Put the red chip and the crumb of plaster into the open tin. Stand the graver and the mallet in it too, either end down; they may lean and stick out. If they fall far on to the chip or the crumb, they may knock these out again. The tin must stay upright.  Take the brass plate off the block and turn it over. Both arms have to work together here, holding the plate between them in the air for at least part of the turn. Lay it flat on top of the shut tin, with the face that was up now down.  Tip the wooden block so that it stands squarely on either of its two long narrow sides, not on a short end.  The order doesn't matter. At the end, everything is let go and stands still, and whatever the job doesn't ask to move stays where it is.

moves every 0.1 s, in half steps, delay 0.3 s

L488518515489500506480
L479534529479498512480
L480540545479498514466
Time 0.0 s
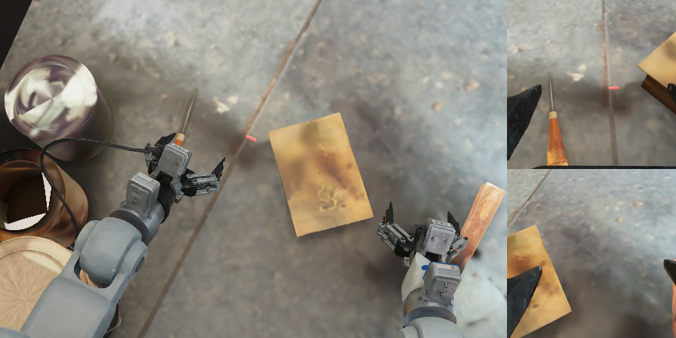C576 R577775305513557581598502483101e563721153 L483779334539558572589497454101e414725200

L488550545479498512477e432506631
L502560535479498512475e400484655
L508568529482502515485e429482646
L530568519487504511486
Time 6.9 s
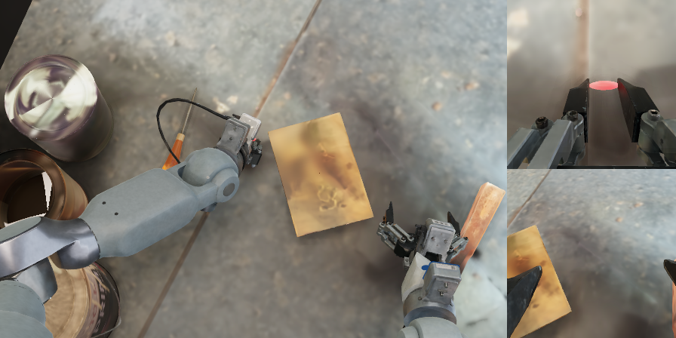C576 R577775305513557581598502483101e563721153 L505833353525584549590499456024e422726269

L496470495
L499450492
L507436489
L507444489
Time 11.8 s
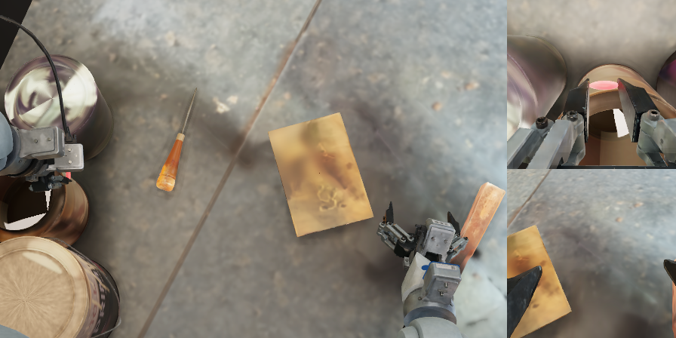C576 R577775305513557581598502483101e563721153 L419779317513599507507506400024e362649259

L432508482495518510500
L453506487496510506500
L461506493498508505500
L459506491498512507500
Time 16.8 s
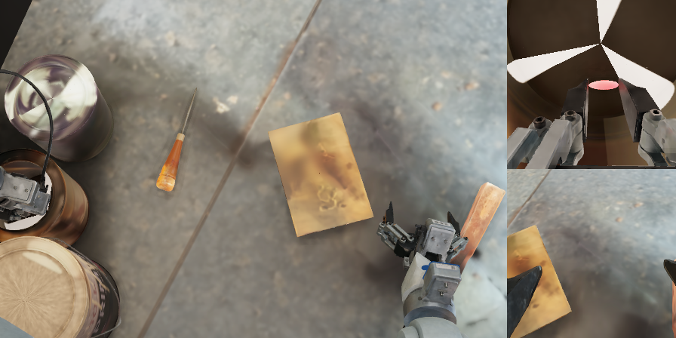C576 R577775305513557581598502483101e563721153 L389826311499600499477499403033e369672270

hold
hold
hold
hold
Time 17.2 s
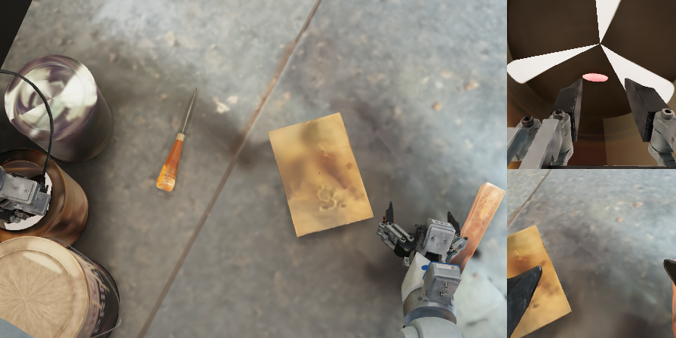C576 R577775305513557581598502483101e563721153 L389826311499600499477499403037e369672269

hold
hold
hold
L500484500
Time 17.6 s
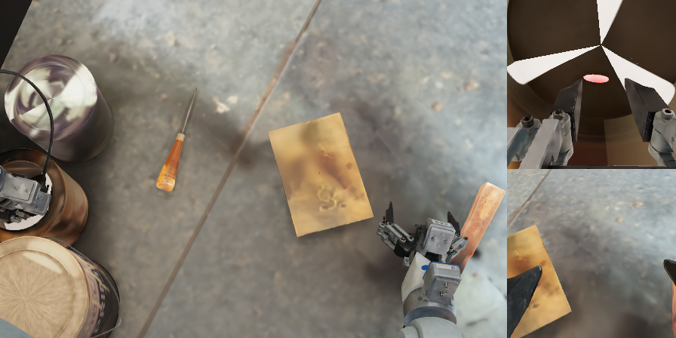C576 R577775305513557581598502483101e563721153 L390826312499600499477499403037e369672269

L499466498
L504454501
L516450503
L522450501
L520450501
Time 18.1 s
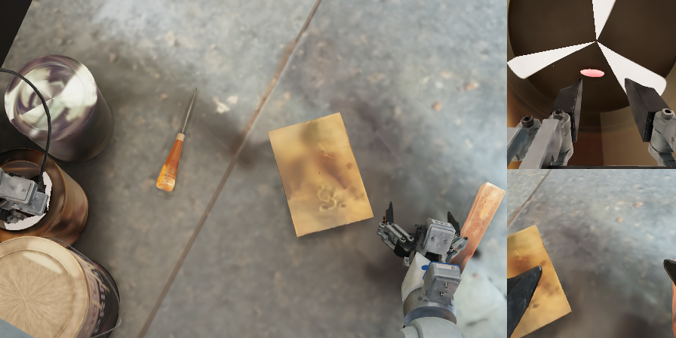C576 R577775305513557581598502483101e563721153 L389821311498600499477499403037e367668268

L513446502
L510440503
L506426504
L508416504
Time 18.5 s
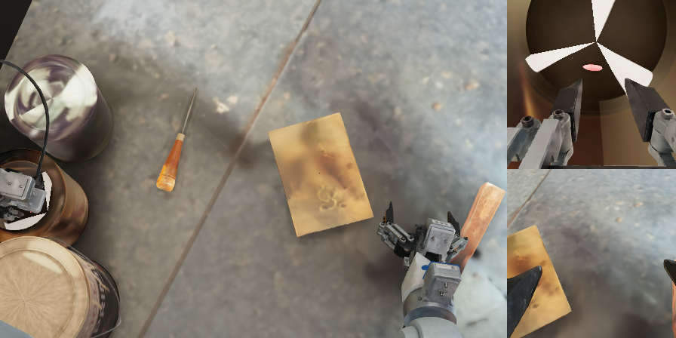C576 R577775305513557581598502483101e563721153 L392811310499600499477499403037e365661265

L508406506
L508402504
L526418512502494495500
L545436518503488490500
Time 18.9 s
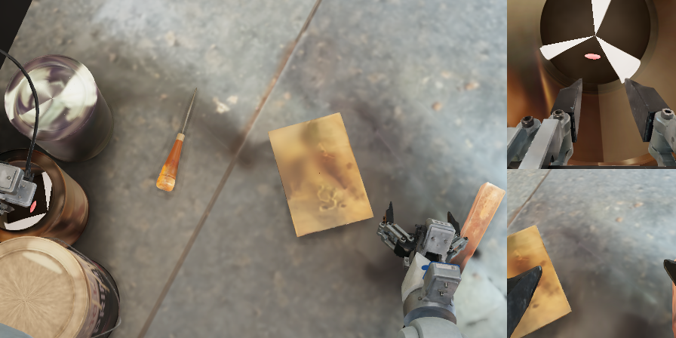C576 R577775305513557581598502483101e563721153 L391795310498600499477498403037e363651260

L562462525504486488500
L564480530504482488500
L570490530504482488500
L567490533506482487500
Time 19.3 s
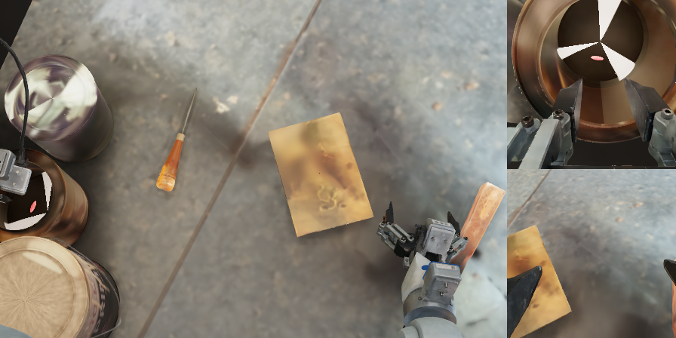C576 R577775305513557581598502483101e563721153 L398782313503600500485501401037e361645256

L569490533505482485505
L568492531506480487505
L568494531506480487505
L570496528504482488500
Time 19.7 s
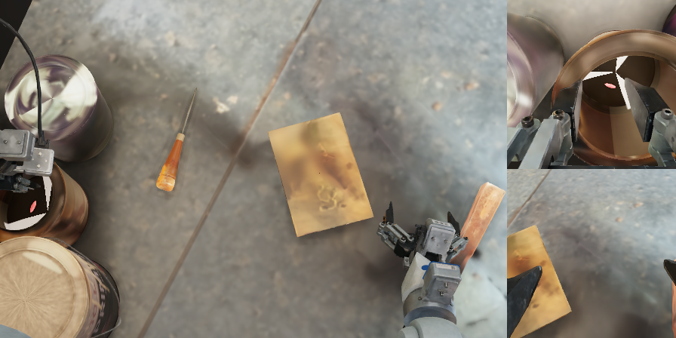C576 R577775305513557581598502483101e563721153 L412780319512599504499504400038e362648258

L566500531504482488500
L569502533504482488500
L565506532504482488500
L563508533504484488500
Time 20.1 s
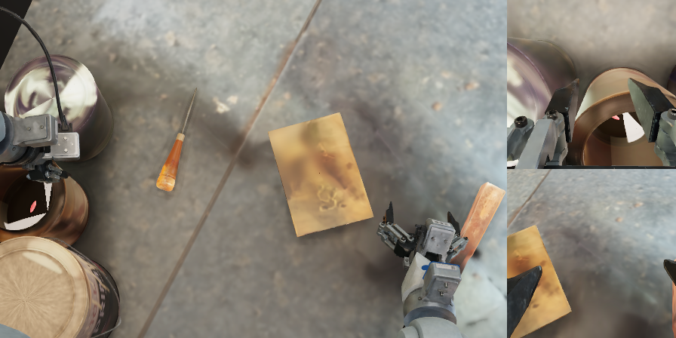C576 R577775305513557581598502483101e563721153 L426780325520598510514507401043e363653262

L558514532505484490500
L560518532505482490500
L559524528503482490500
L557526528503484490500e519556517
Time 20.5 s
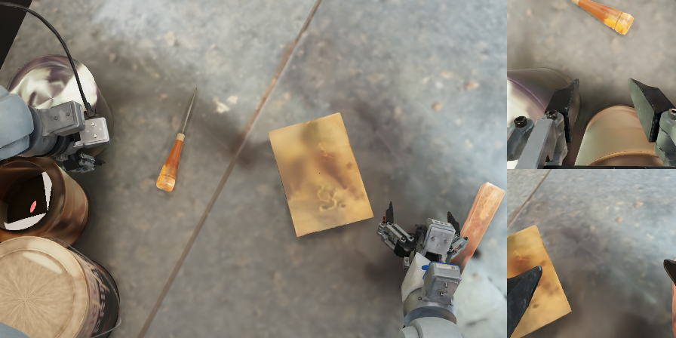C576 R577775305513557581598502483101e563721153 L439782331526595516527508404043e365660266

L555530529503486490500e520558514
L552532528503484490500
L551536529504484492500
L551536529502486493500
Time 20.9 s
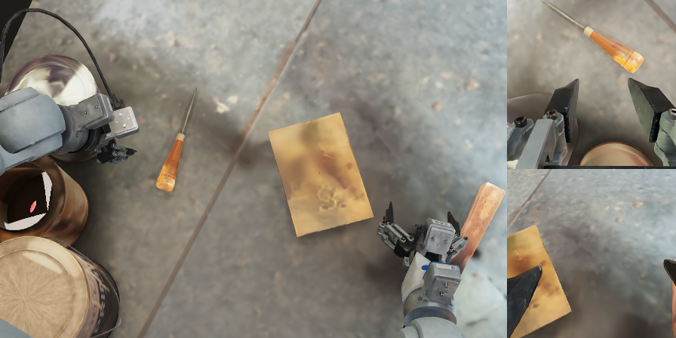C576 R577775305513557581598502483101e563721153 L452787337531593521538508408043e369670271

L551538529501486491500
L548538532503484490500
L547540530503484490500
L550538527504486492500e536540523
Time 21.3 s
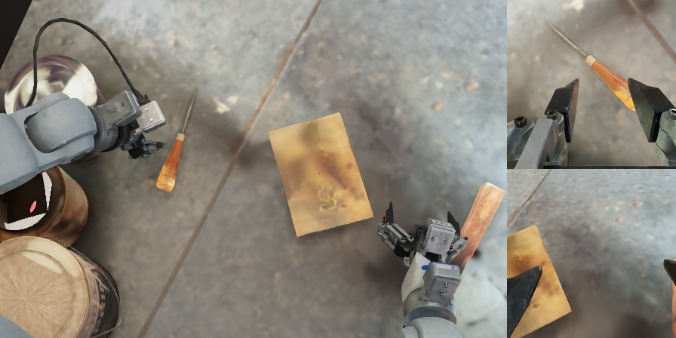C576 R577775305513557581598502483101e563721153 L463794343534590526548507412043e375681274

L549538529502486493500e539536526
L549538529502488493500
L548538532504486492500
L547540530504484492500
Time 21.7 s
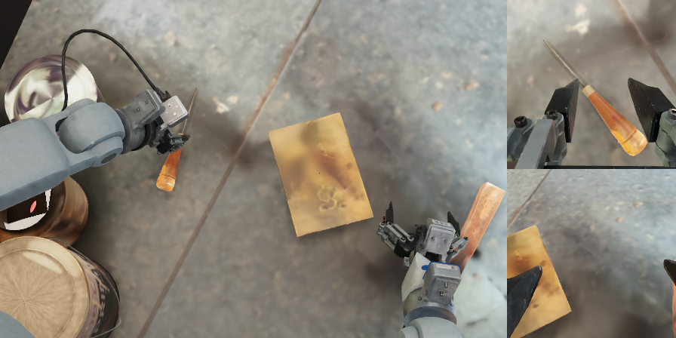C576 R577775305513557581598502483101e563721153 L474802348537588532557506418043e382691277

L549540529503484490500
L549540529501486491500
L545540531502486493500e552538513
L543536531504486492500
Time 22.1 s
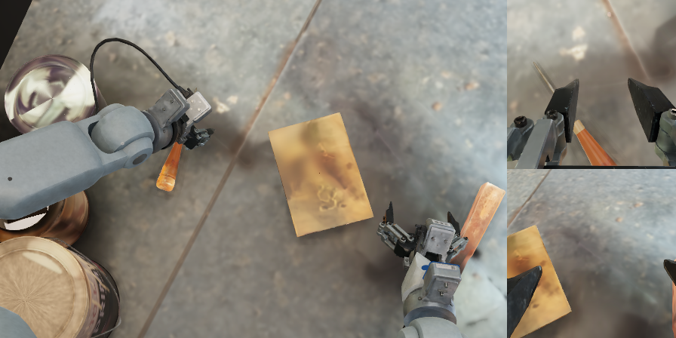C576 R577775305513557581598502483101e563721153 L486809354539584538565504424043e391700280

L525524521503490497500
L519522517501492497500
L521522518501492496500
L523520517501492496500
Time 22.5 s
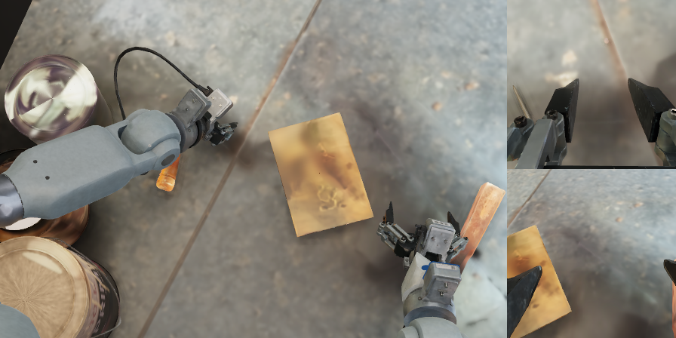C576 R577775305513557581598502483101e563721153 L495815359540582542571502430043e401707282

L514516516501492497500
L506510511
L506508506
L507508508501496497500
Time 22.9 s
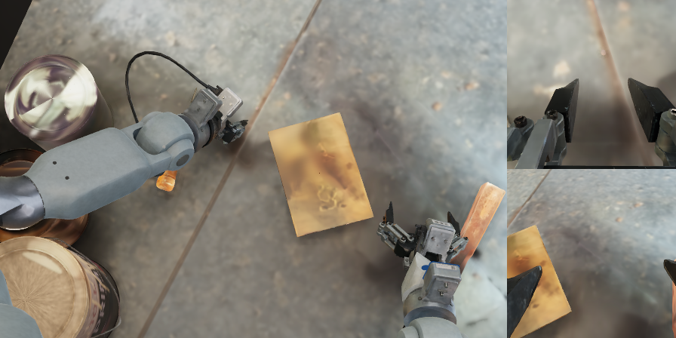C576 R577775305513557581598502483101e563721153 L499819362540580544574500433043e406711282

L512506510
L508508510501496497500
L508508510
L508508510501496497500
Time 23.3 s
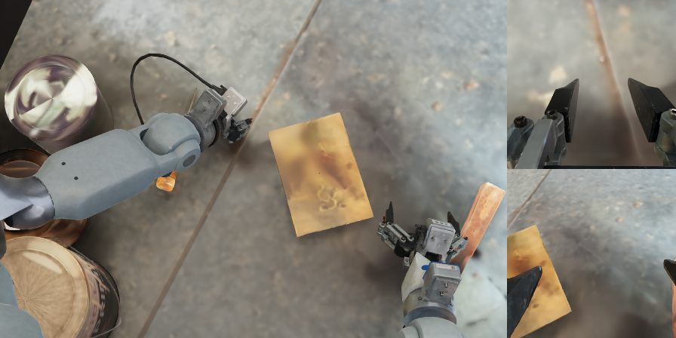C576 R577775305513557581598502483101e563721153 L501821363540580545575500434043e409713282

L505504507
L499500504
L497500503
hold
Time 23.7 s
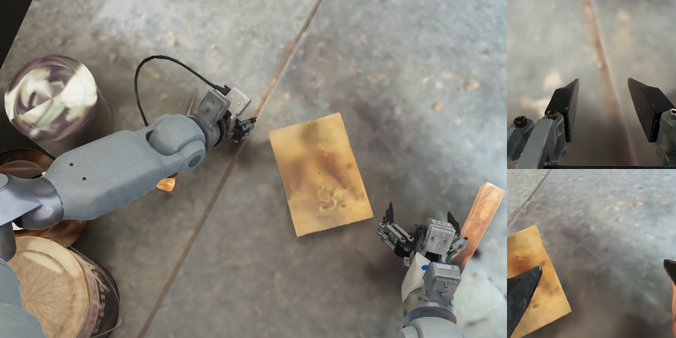C576 R577775305513557581598502483101e563721153 L503822364540579546577499436043e411714282

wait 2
L504512511500498500495
L511524519500498500495
L520532525501500502492
L517538530501500502492
L511536526501500502492
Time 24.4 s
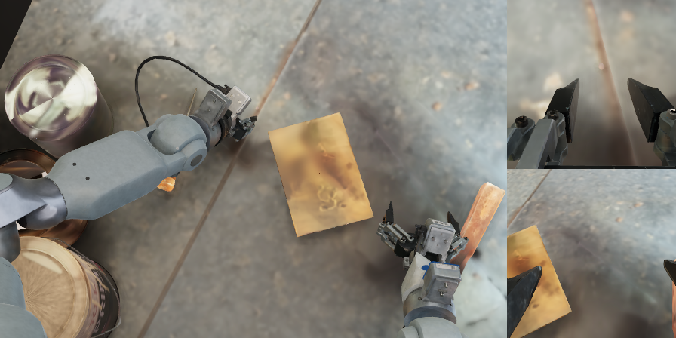C576 R577775305513557581598502483101e563721153 L505824366540579547577498437039e415715283

L503532520501500502492
L497524510501500502492
L497516503501500502492
L498508501501500502492
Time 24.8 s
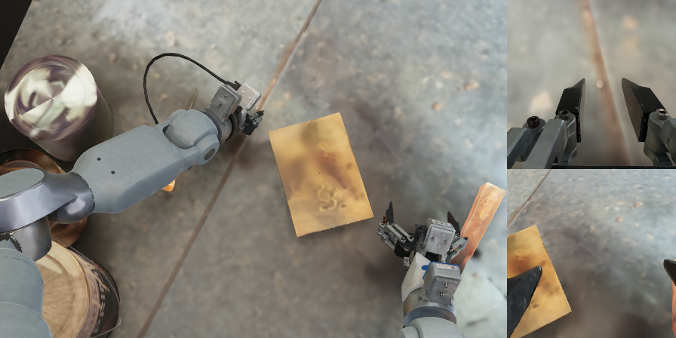C576 R577775305513557581598502483101e563721153 L508831370540579547577498437029e423717284

L500504500501502502492
L497502499499502503492
L496502499498500501492
L496502499500500500493
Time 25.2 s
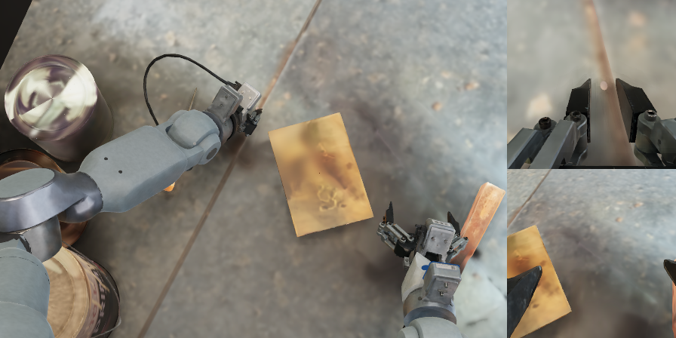C576 R577775305513557581598502483101e563721153 L509833371540579547577499437019e426718285

L496502501500500500494
L497502499500500500495
L500502500501500502495
L500500500500500500495
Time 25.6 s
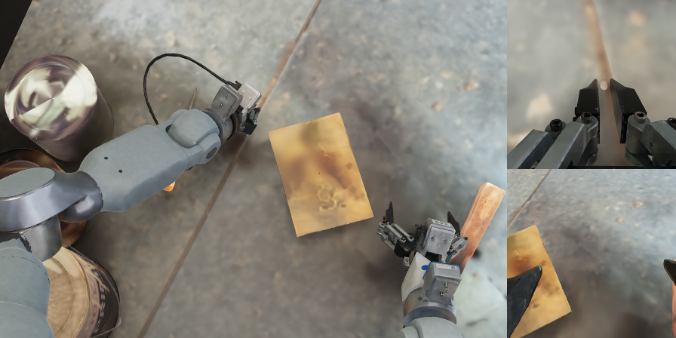C576 R577775305513557581598502483101e563721153 L508833371540579547577499437009e426718285

hold
hold
hold
L497484499500500500506
